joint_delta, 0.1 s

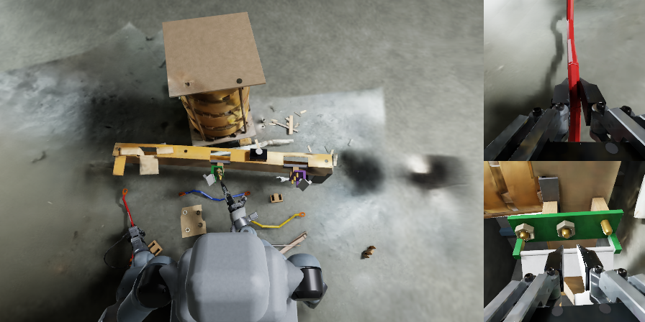R joints -74 73 -16 90 99 21 -22, 419 61 279, 90 43 -1, 0 -1 -100, 17. L joints 100 -55 -27 -76 -42 -12 -23, 244 582 56, 65 49 -58, 44 -87 -24, 12. Camera 57 -22 1546, 36 -2 -93, -2 -100 1

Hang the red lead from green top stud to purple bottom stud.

R500501501501497497498500 L511506492482496506493488
